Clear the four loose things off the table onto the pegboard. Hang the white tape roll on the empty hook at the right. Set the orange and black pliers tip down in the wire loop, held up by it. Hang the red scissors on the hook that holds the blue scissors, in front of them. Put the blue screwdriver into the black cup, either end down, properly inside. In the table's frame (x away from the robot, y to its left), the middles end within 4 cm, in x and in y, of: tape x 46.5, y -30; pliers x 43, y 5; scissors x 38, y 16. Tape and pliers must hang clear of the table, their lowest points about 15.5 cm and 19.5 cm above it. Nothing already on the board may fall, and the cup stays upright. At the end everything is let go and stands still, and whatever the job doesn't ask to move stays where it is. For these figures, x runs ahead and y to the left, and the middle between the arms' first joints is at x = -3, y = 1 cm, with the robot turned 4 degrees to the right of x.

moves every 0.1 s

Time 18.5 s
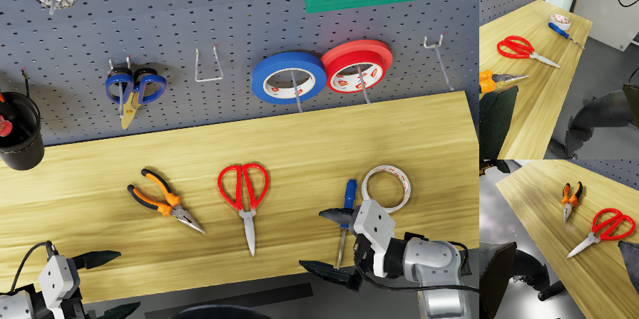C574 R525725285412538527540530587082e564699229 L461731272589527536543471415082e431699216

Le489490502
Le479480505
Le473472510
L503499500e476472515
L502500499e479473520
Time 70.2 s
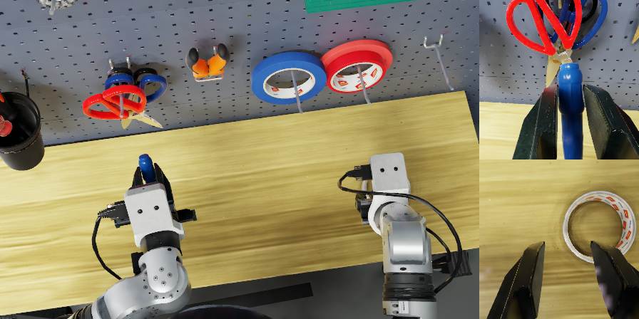C574 R554751308495586551600500509036e552702245 L468707308477528593597501523019e442707241

L466448503519496513490e482490499
L465447503520496513490
L464447503520496514490
L465447503519496513490
L464445503520495512490
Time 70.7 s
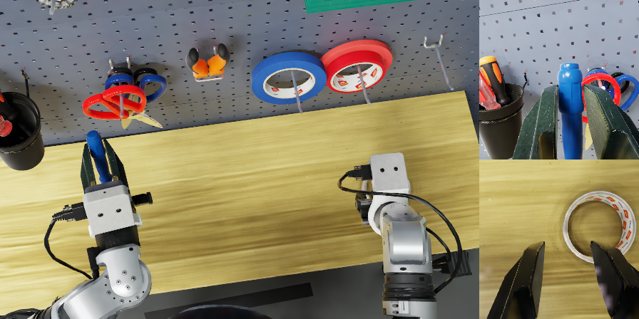C574 R554751308495586551600500509036e552702245 L453684310472493596595514529019e432699240

L464444502520495512490
L462443502521495512490
L461443506520496512490
L459445512520495511490
L463460522514495508490
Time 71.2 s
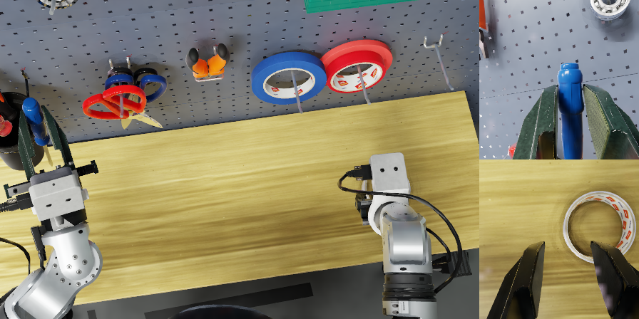C574 R554751308495586551600500509036e552702245 L440663313473464589591520536019e424691239

L468473531509496505490
L475485527505497503490
L477499527503497501490
L478510528502497500490
L481521519502497500490
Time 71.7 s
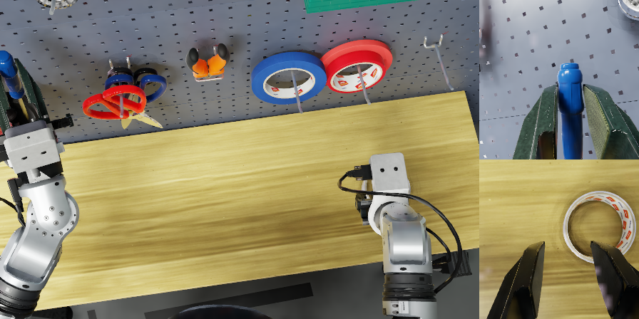C574 R554751308495586551600500509036e552702245 L433662326473459587591520537019e426691245

L483531506501497501490
L488520498502497502490
L489519496502498501490
L489520496502498501490
L489520496
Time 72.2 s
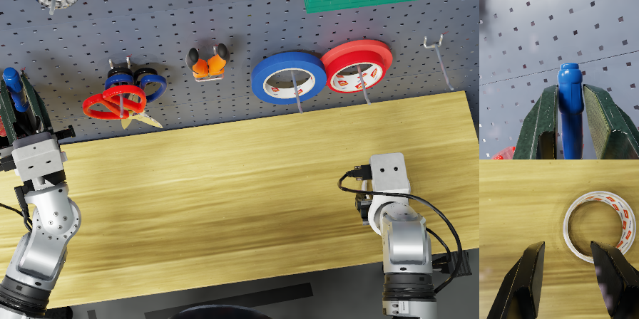C574 R554751308495586551600500509036e552702245 L431674326473459587590520538019e428696243

L490516497502498501490
L491513497502498501490
L491515497502498501490
L491510497502498501490
L491508498
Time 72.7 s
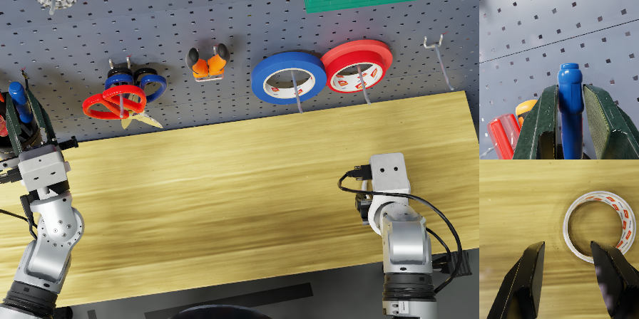C574 R554751308495586551600500509036e552702245 L430682325473458587590520538019e431699241

L491506498
L492505498
L492505498
L492505498
L492505498
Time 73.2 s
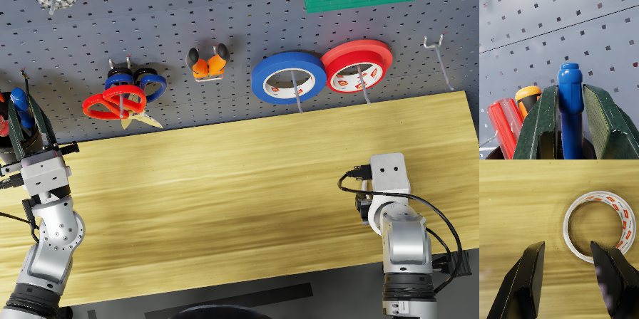C574 R554751308495586551600500509036e552702245 L429686325473458587590520538019e432700241

L492503499
L493500499
L493498499
L494496500
L494496500
L493497499
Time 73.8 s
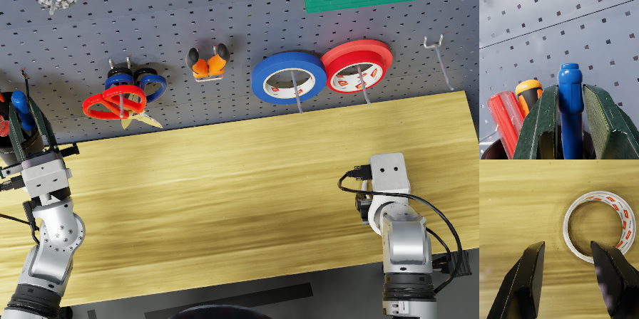C574 R554751308495586551600500509036e552702245 L429687324472458586590520538019e432700241

L494496499
L496497500
L497498500
hold
hold
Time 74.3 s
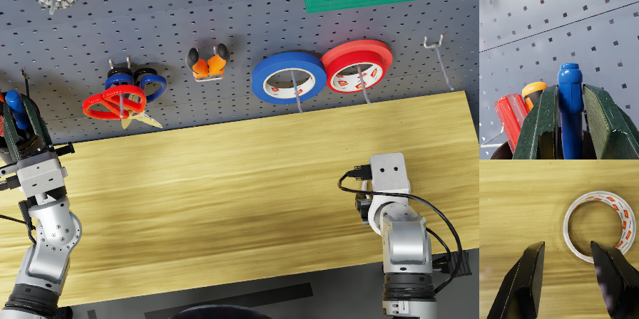C574 R554751308495586551600500509036e552702245 L427686324472457586589520540019e432700241

hold
hold
L500500500500500500518
L500500500500500500518
L500500500500500500514
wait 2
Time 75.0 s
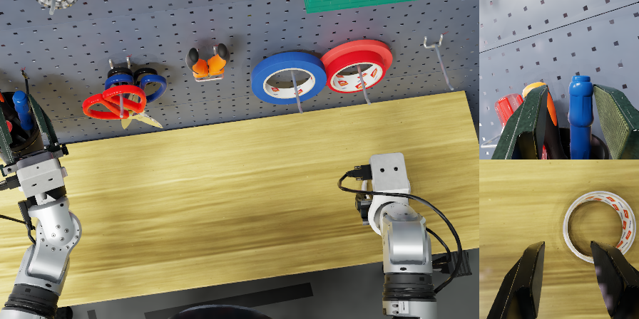C574 R554751308495586551600500509036e552702245 L427686324472457586589520540035e432700240

hold
hold
L505499486
L510497472
L511496473
L513492473
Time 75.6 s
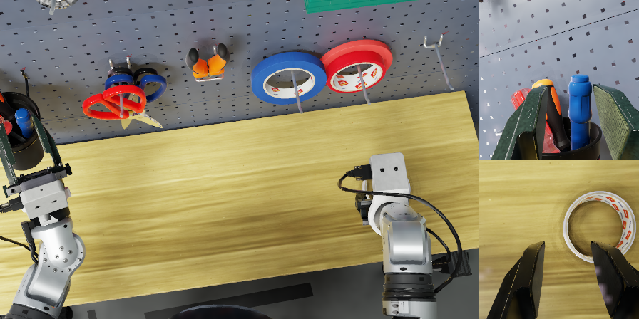C574 R554751308495586551600500509036e552702245 L429686317472458586589521540035e430699234

L511494473
L511495472
L508495483
L507496486
L505499486
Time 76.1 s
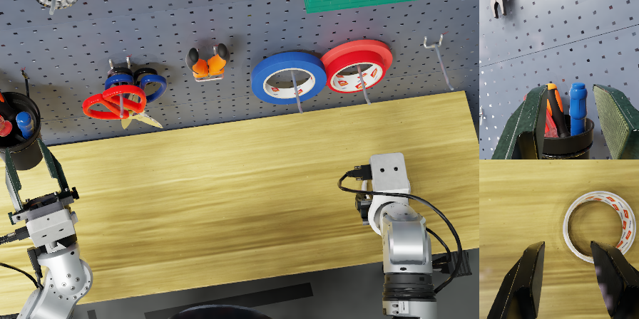C574 R554751308495586551600500509036e552702245 L433684308472457586590520540035e428698227

L505500484
L504499487
L504499489
L503500491
L503500491
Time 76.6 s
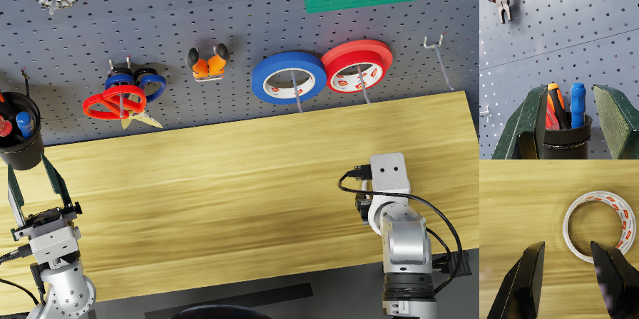C574 R554751308495586551600500509036e552702245 L434683303472457585590520540035e427697223

L503500491
L503501491
L502501494
L501502496
L500502498
